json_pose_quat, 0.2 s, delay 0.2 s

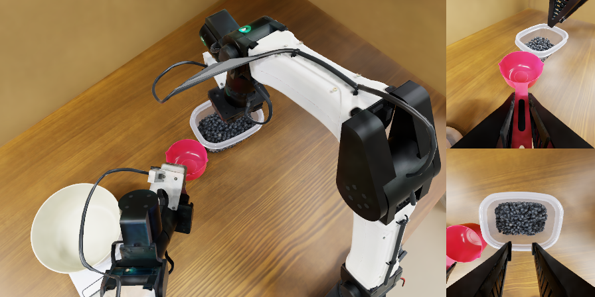R 408 -314 122, 15 -2 -99, -21 -98 -1, 28. L 374 -128 84, 48 -67 -56, -81 -58 0, 19. Camera 145 -44 745, 32 -29 -90, -68 -74 0
{"right": {"position": [0.408, -0.314, 0.122], "rotation": [0.003, 0.991, -0.108, 0.078], "gripper": 0.028}, "left": {"position": [0.374, -0.128, 0.084], "rotation": [0.214, 0.786, -0.403, 0.416], "gripper": 0.019}}

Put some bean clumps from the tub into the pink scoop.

{"right": {"position": [0.416, -0.322, 0.116], "rotation": [0.005, 0.990, -0.121, 0.078]}, "left": {"position": [0.375, -0.128, 0.085], "gripper": 0.000}}
